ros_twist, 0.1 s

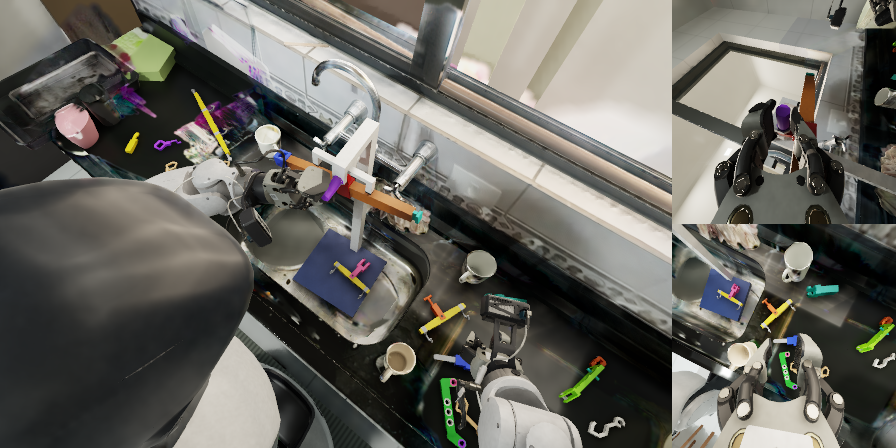R 417 -311 205, 58 28 -76, 43 -91 -1, 33. L 410 54 369, 34 -87 36, 3 -37 -93, 18. Camera 149 -174 931, 35 28 -89, 62 -78 0

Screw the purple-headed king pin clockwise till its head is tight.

right_twist: {linear: {x: 0.000, y: 0.000, z: 0.000}, angular: {x: 0.00, y: 0.00, z: 0.00}}
right_gripper: {position: 0.034}
left_twist: {linear: {x: 0.000, y: 0.000, z: 0.001}, angular: {x: 0.74, y: 0.08, z: -0.02}}
left_gripper: {position: 0.000}
